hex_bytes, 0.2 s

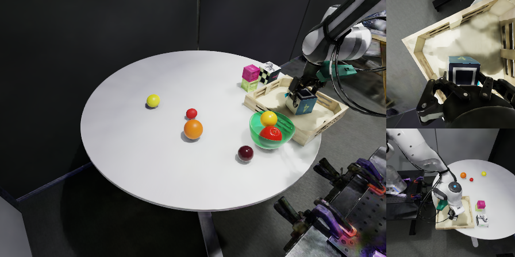R 455 546 734, 0 100 0, -96 0 -28, 88. Camera 603, 1 70 71, 100 -1 0

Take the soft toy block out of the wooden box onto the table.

8017FF7FF800800800000
